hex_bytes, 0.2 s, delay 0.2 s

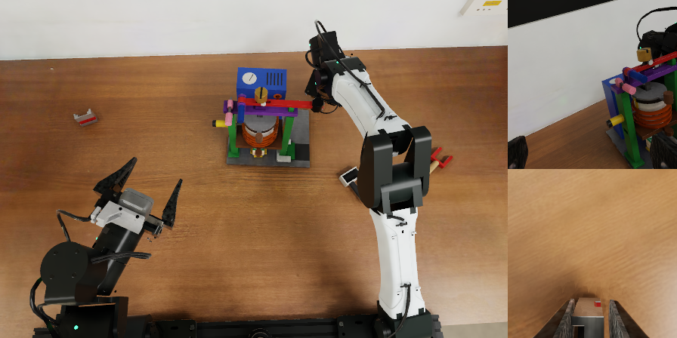R 206 749 528, 20 87 45, 91 0 -41, 23. L -161 510 193, 38 1 92, 90 24 -37, 82. Camera 787, 1 93 37, 100 -1 0

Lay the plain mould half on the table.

80B7FD7F68097FE805FF18008008008008008002FA
